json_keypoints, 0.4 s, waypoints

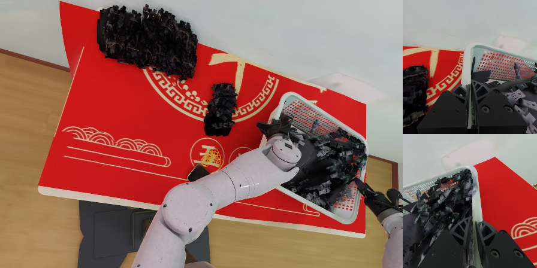R 234 -709 166, 71 -15 -69, -45 -85 -28, 3. L 482 -360 165, 60 -51 -62, -43 -86 28, 4. Camera 310 197 877, 16 -33 -93, -6 -94 33
{"right": {"points": [149.4, -691.1, 249.1, 239.7, -698.8, 169.5, 229.3, -718.3, 163.0]}, "left": {"points": [409.4, -299.4, 238.9, 476.5, -370.6, 168.5, 487.0, -349.9, 161.6]}}

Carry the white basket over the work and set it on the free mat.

{"right": {"points": [155.1, -691.6, 262.2, 247.8, -699.6, 185.8, 239.3, -716.7, 179.9]}, "left": {"points": [408.1, -304.8, 253.7, 476.8, -376.1, 185.2, 485.6, -359.2, 179.4]}}
